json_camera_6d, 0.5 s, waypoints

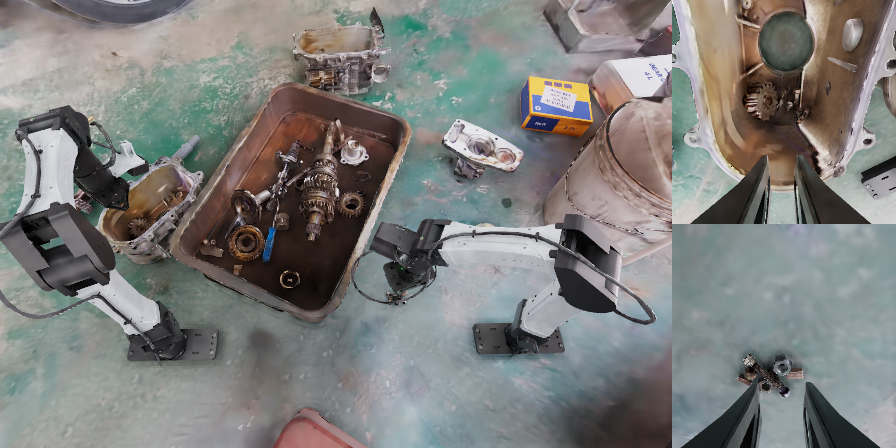R 157 142 912, -6 45 89, 94 -28 20, 30. L -495 -48 874, 1 47 88, 82 50 -27, 19. Camera 928, 0 -47 -88
{"right": {"position": [0.157, 0.142, 0.912], "rotation": [-0.346, -0.847, 0.403, 0.937, -0.285, 0.204], "gripper": 0.030}, "left": {"position": [-0.495, -0.048, 0.874], "rotation": [0.570, -0.725, 0.386, 0.821, 0.500, -0.274], "gripper": 0.019}}

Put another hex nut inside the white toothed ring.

{"right": {"position": [0.156, 0.144, 0.913], "rotation": [-0.339, -0.852, 0.400, 0.939, -0.283, 0.194], "gripper": 0.030}, "left": {"position": [-0.495, -0.048, 0.874], "rotation": [0.570, -0.725, 0.386, 0.821, 0.501, -0.274], "gripper": 0.017}}
